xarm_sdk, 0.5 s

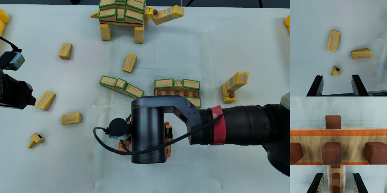R 194 -7 30, 0 0 -100, 100 -10 0, 47. L 279 332 152, 0 0 -100, -9 -100 0, 47. Camera 154 0 623, 29 0 -96, 2 -100 1
right.set_servo_cartesian([194.4, -6.9, 30.2, 179.9, 0.0, 84.3])
right.set_gripper_position(829)
left.set_servo_cartesian([279.1, 332.0, 152.4, -179.9, 0.1, -5.1])
left.set_gripper_position(834)

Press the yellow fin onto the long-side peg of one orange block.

right.set_servo_cartesian([191.8, -7.2, 16.7, 180.1, 0.1, 84.4])
right.set_gripper_position(846)
left.set_servo_cartesian([279.0, 332.1, 152.4, -179.9, 0.1, -5.1])
left.set_gripper_position(850)
